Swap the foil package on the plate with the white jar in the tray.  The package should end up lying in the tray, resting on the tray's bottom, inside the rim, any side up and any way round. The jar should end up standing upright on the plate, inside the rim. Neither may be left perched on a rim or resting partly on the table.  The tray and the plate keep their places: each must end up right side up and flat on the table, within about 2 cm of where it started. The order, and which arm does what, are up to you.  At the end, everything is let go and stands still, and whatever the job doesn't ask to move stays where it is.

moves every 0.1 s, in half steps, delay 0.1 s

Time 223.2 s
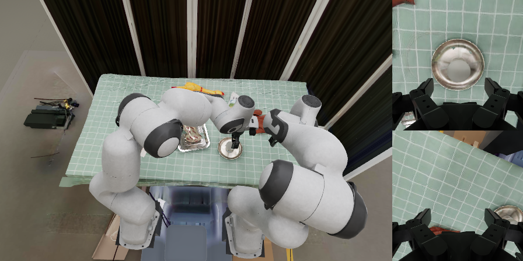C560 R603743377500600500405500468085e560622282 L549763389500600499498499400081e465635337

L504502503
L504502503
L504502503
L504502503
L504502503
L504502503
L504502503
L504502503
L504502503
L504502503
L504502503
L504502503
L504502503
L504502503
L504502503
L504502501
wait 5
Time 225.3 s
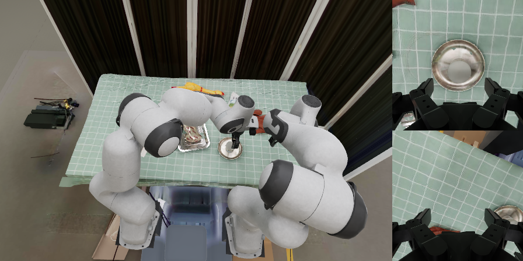C560 R603743377500600500405500468085e560622282 L549763390500600499498499400081e465636337

done
